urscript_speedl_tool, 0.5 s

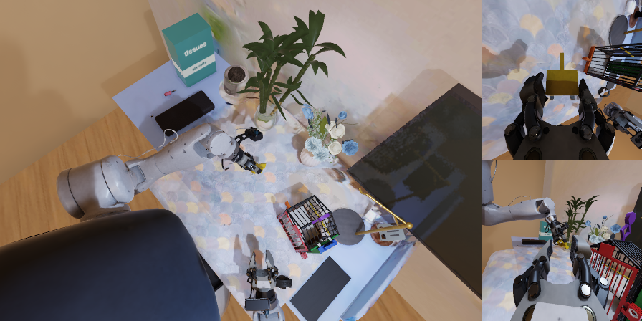R 61 805 -5, -14 -52 85, 98 -18 5, 35. L 50 873 314, 56 82 -8, 59 -47 -66, 61. Camera 1020, 0 93 36, 100 0 0

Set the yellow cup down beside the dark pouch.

speedl(in_tool([-0.012, -0.052, 0.052, -0.08, 0.20, -0.06]), a=5) # right
rq_move(184) # right
speedl(in_tool([0.020, 0.128, -0.056, -0.08, -0.50, -0.06]), a=5) # left
rq_move(161) # left
